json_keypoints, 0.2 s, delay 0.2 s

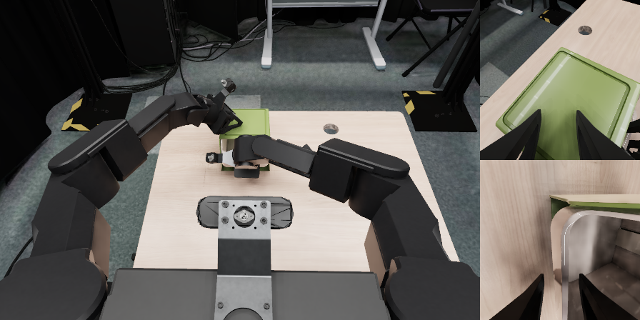R 551 11 51, 48 0 -88, 88 0 48, 37. L 644 47 140, 43 -65 -63, -84 -54 -1, 37. Camera -94 -10 846, 64 4 -77, 3 -100 -3
{"right": {"points": [493.7, 11.5, 156.5, 526.6, 10.9, 37.6, 576.3, 10.9, 64.9]}, "left": {"points": [592.0, 124.8, 215.1, 619.6, 31.3, 139.6, 667.6, 62.2, 140.4]}}

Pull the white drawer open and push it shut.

{"right": {"points": [479.1, 11.4, 183.2, 512.8, 11.7, 64.5, 563.0, 11.5, 92.7]}, "left": {"points": [590.0, 125.7, 213.0, 615.5, 32.8, 135.9, 664.2, 64.0, 136.1]}}
